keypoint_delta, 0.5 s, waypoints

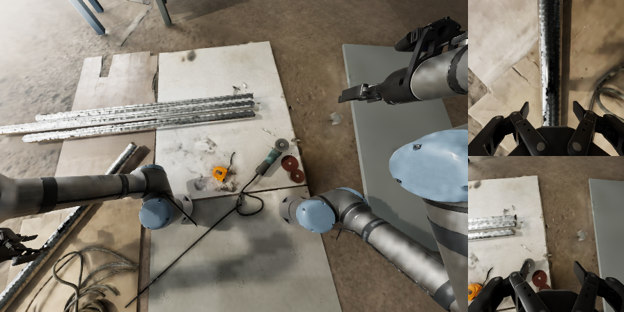R 375 353 286, 2 89 45, 100 -1 -2, 88. L -902 692 -221, 0 100 0, 85 0 -52, 88. Camera 782, -1 96 27, 100 1 0

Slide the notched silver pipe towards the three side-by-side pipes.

L501559500501501500501501500
